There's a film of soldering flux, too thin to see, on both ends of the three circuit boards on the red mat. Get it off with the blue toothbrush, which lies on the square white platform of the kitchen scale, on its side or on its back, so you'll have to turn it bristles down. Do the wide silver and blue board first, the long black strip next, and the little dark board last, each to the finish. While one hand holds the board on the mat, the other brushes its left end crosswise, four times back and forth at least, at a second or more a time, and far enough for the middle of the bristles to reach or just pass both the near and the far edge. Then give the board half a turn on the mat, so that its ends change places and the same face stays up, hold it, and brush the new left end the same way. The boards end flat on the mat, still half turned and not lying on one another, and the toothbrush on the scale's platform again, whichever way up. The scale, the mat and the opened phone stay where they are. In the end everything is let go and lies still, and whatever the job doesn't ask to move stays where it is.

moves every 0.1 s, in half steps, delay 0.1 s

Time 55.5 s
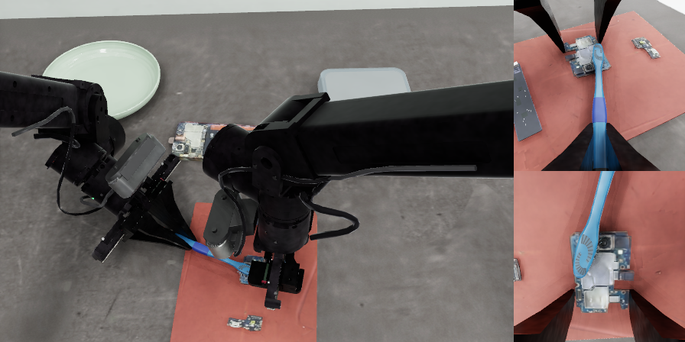C551 R508650332501600500519500598042 L480647342577552463453505412010

L507502541
L505502531
L501502514
hold
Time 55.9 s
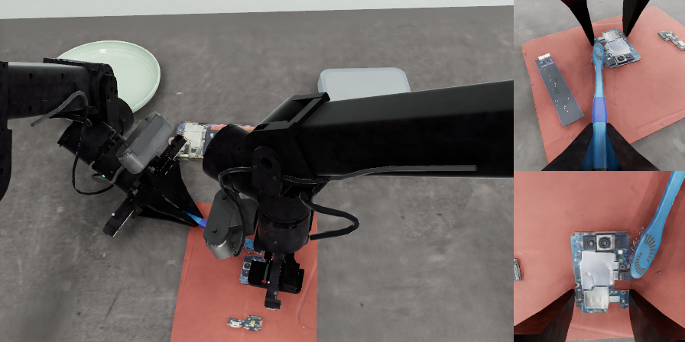C551 R508650332501600500519500598042 L482647351577552463453505412010

L496504478
L493504461
L491502461
L496500480506500505491
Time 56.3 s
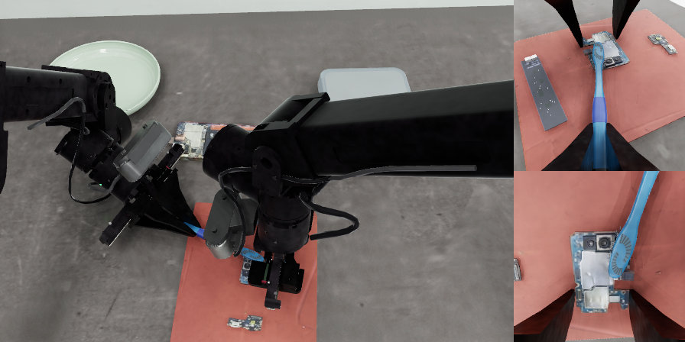C551 R508650332501600500519500598042 L481647346577551461453503412010

L495500484506500505491
L496500482
L496502482
L497502484
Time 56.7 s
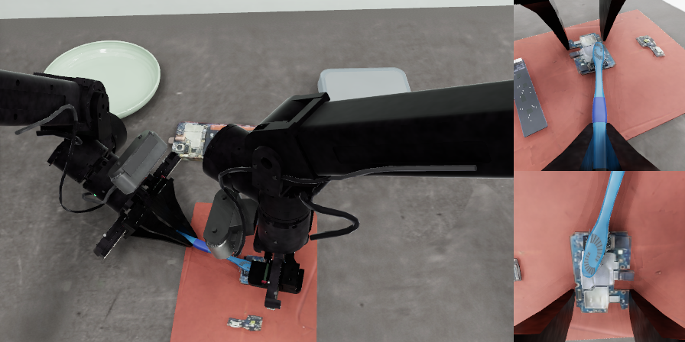C551 R508650332501600500519500598042 L480647342576552462454504411010

L497500484
L495500484
L495500484
L497502490
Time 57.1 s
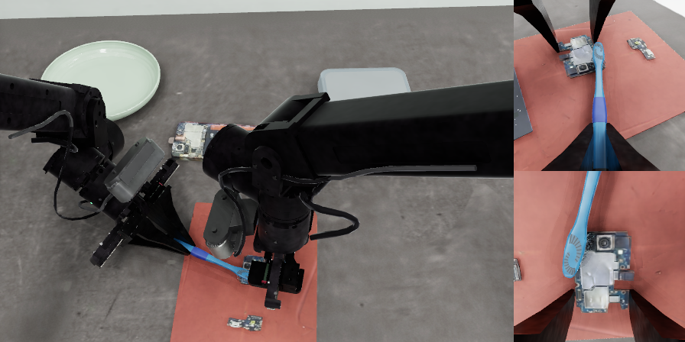C551 R508650332501600500519500598042 L480647339576552462454503411010

L498502496
hold
hold
hold
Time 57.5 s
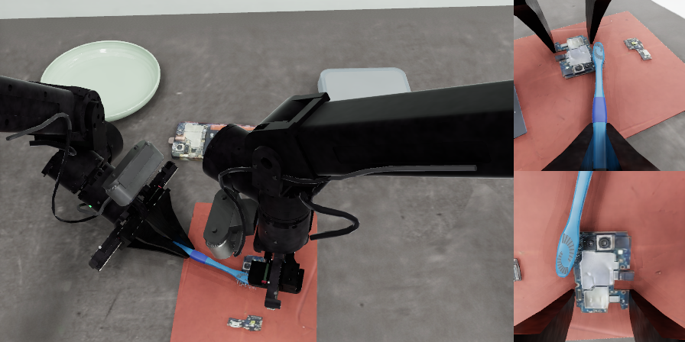C551 R508650332501600500519500598042 L479647338576553463454504411010

hold
hold
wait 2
R500500500 L494494499
R500498500 L490486501
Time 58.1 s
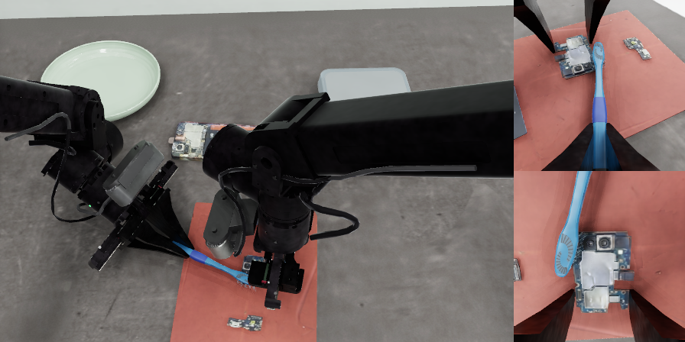C551 R508650332501600500519500598042 L479647338576554463454504412010

R500498500500500498514 L480480502
R500500500500500498514 L473478508
R502498502502500498509 L471480506
R501498508 L475484506
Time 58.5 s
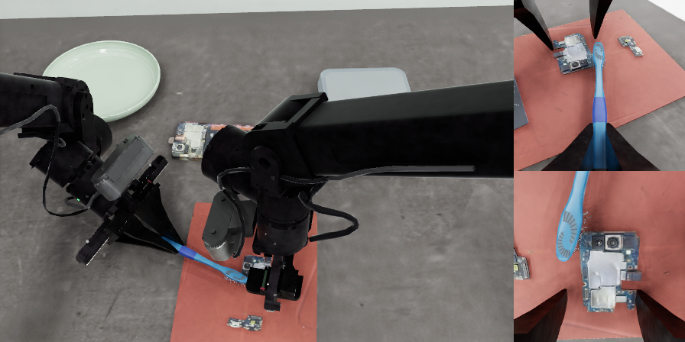C551 R508650331501600498519502598054 L475645339575555463453504412010

R499482514 L477490512498496496491
R498466518506500499500 L476494522498490496491
R489472539504492500494 L473500532496482496491
R477484556502482500493 L474500540496476496491
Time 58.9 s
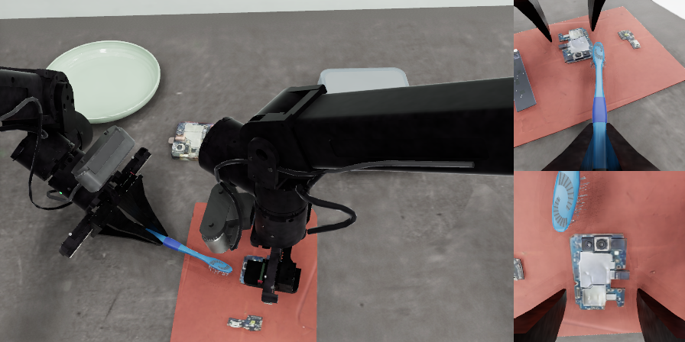C551 R507647334502600500518500598054 L470644342576555465456504410010

R475498562500480498489 L476500544497476494491
R477498552500480498492 L482498541497478494491
R484496541500482498500 L485498533497480494491
R492494523500488500500 L494498522497488494491
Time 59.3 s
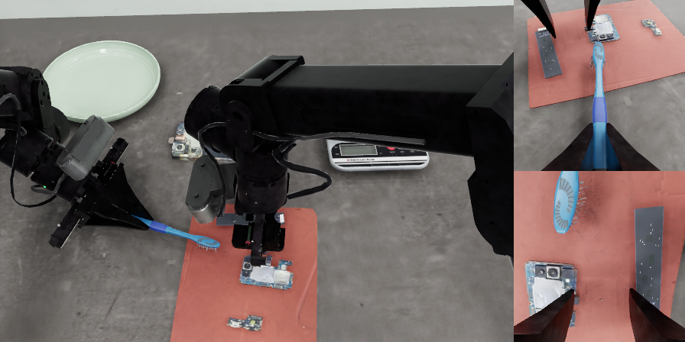C551 R502648345501600500508500600042 L465644348580554475468503405010

R492494519500492500492 L496498520499490494491
R490494521500492500492 L496496520499490494491
R490496521500492500500 L494496522499488494491
R492496517500492500500 L494496518499490494491
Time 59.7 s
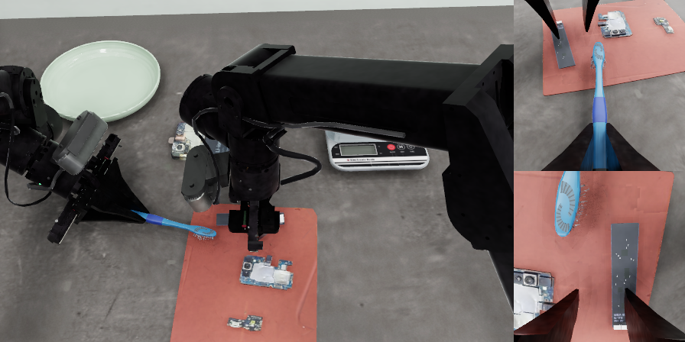C551 R500648350502600500503500600035 L464645351582554478473502404010

R493494513500494500500 L497498516499490494491
R493494511500494500500 L497498516499492494491
R493494511 L497498516499492494491
R495494514500494500500 L497496514499492494491
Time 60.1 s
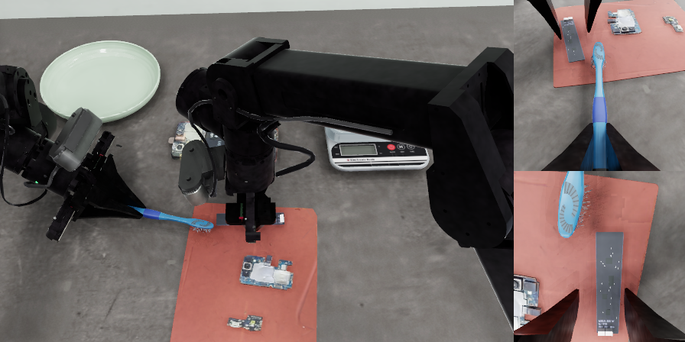C551 R499649353502600500499500600035 L462645353583553481477502403010

R495494510 L499496512499492494491
R498494504 L499496510501494494491
R498494500 L501496508501496494491
R498494498 L501494506
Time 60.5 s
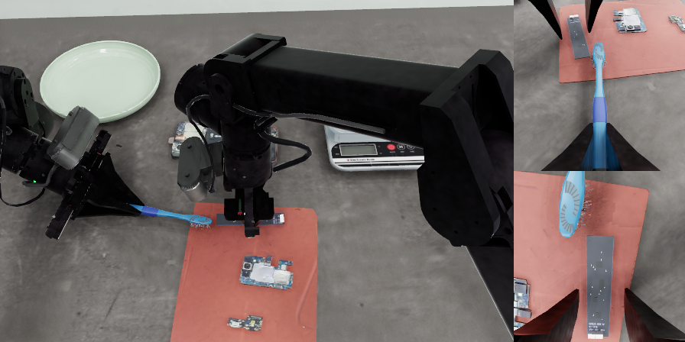C551 R498649354502600500498500600035 L462645354583553483479502402010

R498492500 L504494504
R498492500 L504494504
R498494500 L502498504
hold
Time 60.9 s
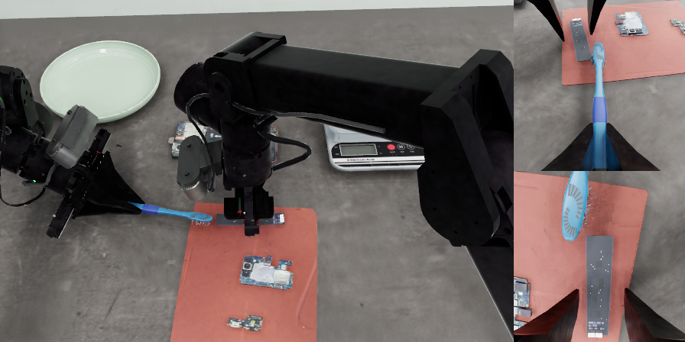C551 R498648354502600500497500600035 L462645354584552484480502402010

hold
hold
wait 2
R500504498
R502510496500502500500
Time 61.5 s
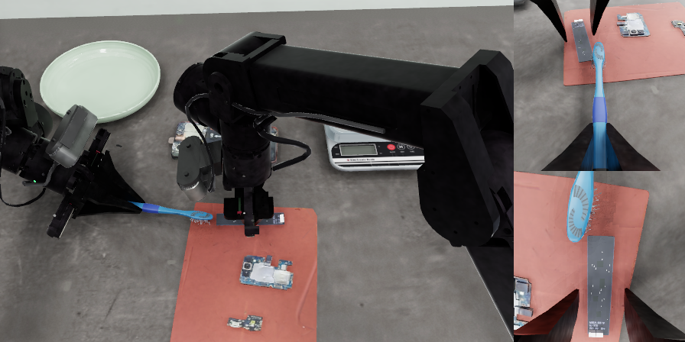C551 R498648354502600499497501600035 L462645355585551484480502402010

R502510498
R500510502
R498510502
R498510502
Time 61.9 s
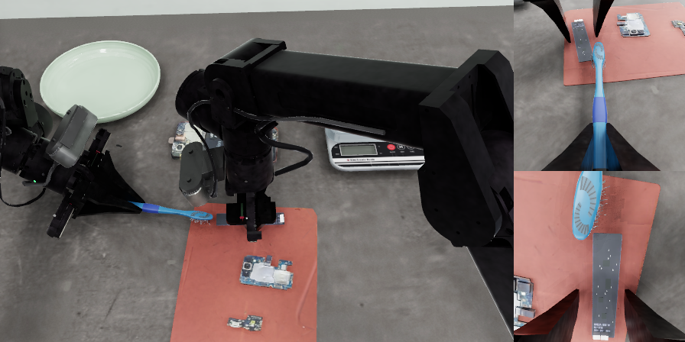C551 R499650353503600499497501600035 L462645355585551484481502402010

R498512504
R500500500500500500500
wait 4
R500498500
R500498500500500500480
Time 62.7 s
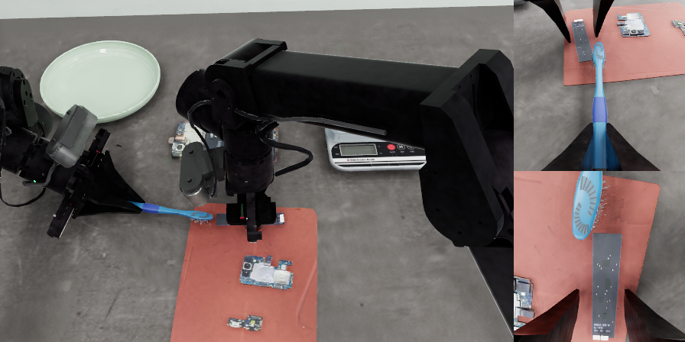C551 R499650353503600499497501600035 L462645355585551484481502402010

R500498500500500500480
R500500502500500500490
R500500500
hold
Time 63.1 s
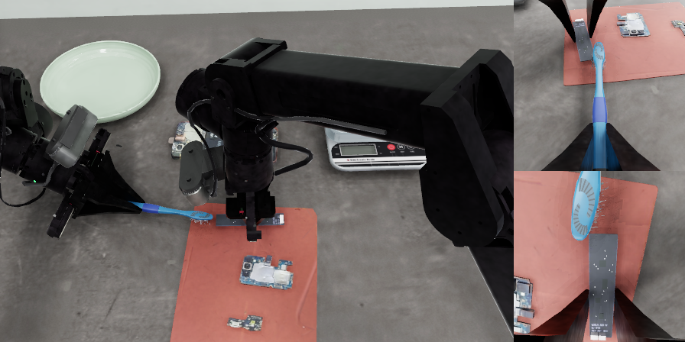C551 R499650353502600499497501600019 L462645355585551484481502402010

hold
R500504500500500500506
R500508500
R500506500
R500504500
R500504500
R500504500
R500504500
R500504500
R500504500
R500504500
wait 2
L509500511
L519500518
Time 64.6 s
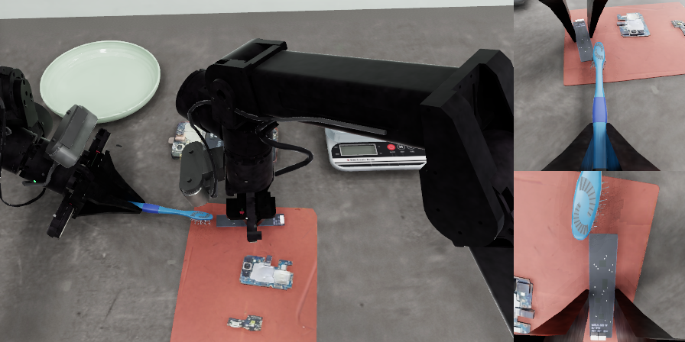C551 R499650353503600499497501600019 L462645355585551484480502402010

L521500516
L519502514
L515504511
L515504509
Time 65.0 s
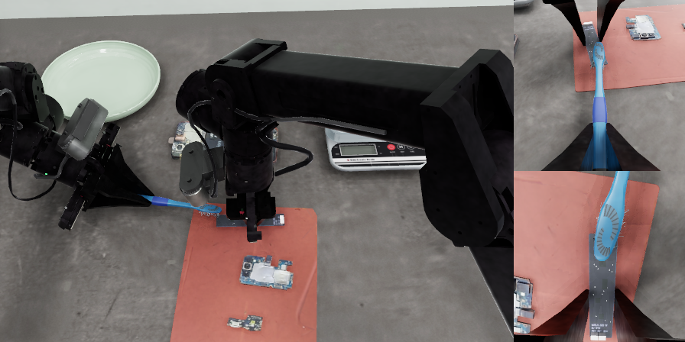C551 R499650353503600499497501600019 L465645358585551484480502402010

L513502507
L512506505
L512510505
L514512503
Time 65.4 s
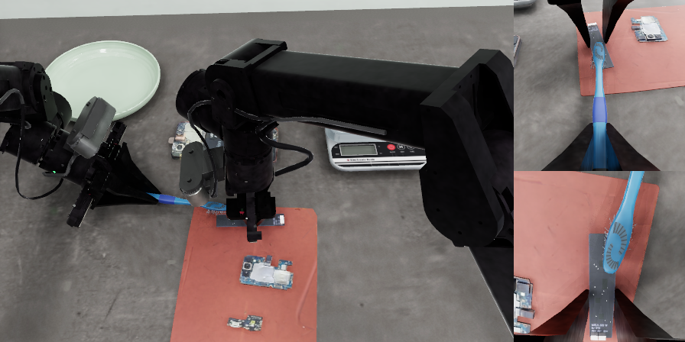C551 R499650353503600499497501600019 L467646359585551484480502402010

L510508503
L506504501500500502491
L502502500500500504491
L502502500499500506491
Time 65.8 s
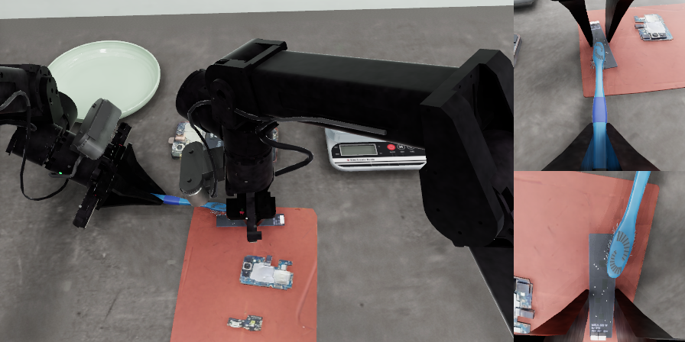C551 R499650353503600499497501600019 L468647360585551484481502402010

L500504498501500508491
L500502500501500508491
L500502500503500508491
L500502500503502508491
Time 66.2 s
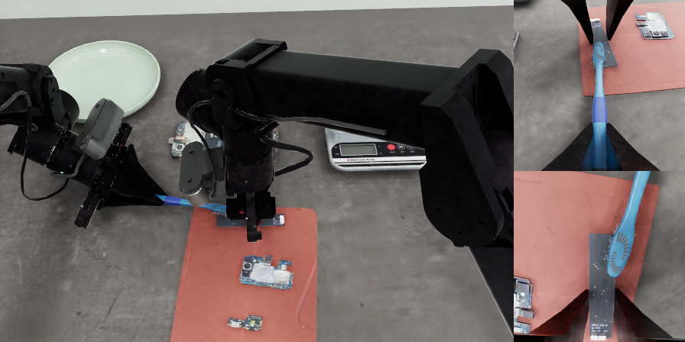C551 R499650353503600499497501600019 L468647360583553485481501402010

L500502500503502508491
L498502500501500508491
L498500500503500508491
L498502500503500510491
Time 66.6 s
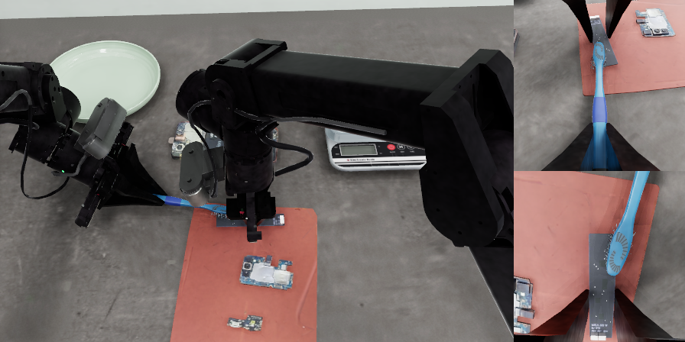C551 R499650353503600499497501600019 L469647360582555485481501402010

L500504500503502510491
L498504500501502510491
L500500500500500500491
hold
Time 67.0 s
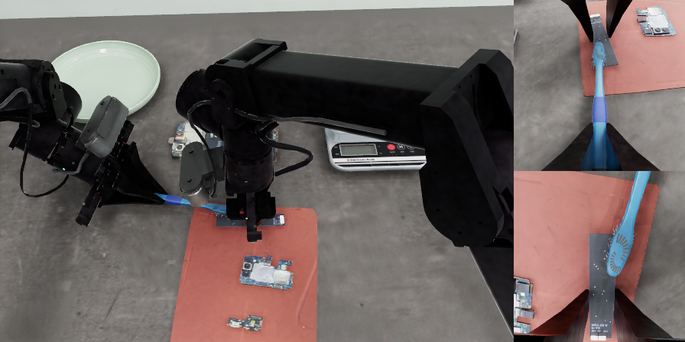C551 R499650353503600499497501600019 L469646360581557485481502402010

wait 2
L500502504
L499502508500500498491
L499504506500500496491
L500504502
L501504494502500496491
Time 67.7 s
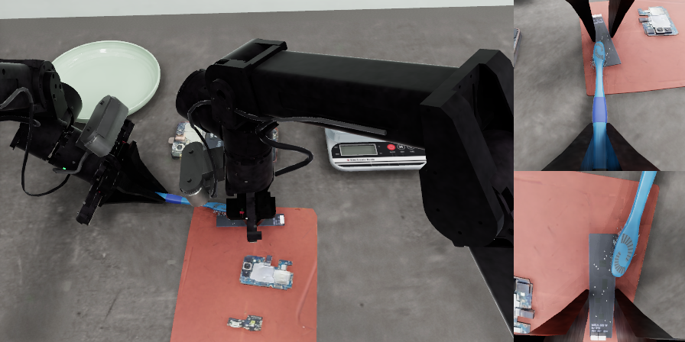C551 R499650353503600499497501600019 L469647360581556485481502402010

L501504486
L500504478
L498500474
L498500476
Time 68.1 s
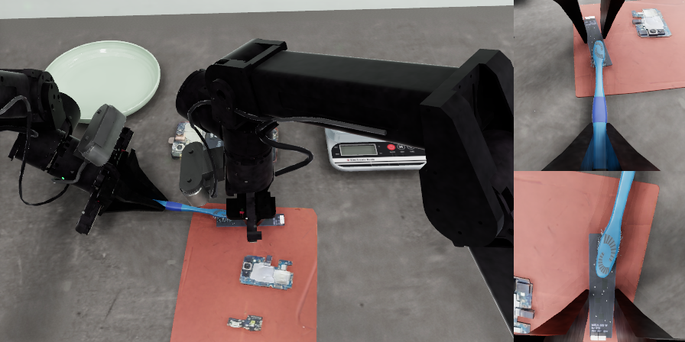C551 R499650353503600499497501600019 L469648357583554485481502402010

L500500482
L499500492
hold
L499498506
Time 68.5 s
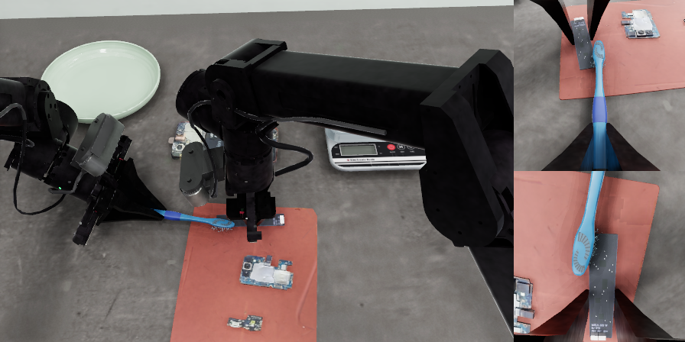C551 R499650353503600499497501600019 L469648354583554485481503402010

L499498514
L500498524
L500502526
L498504522
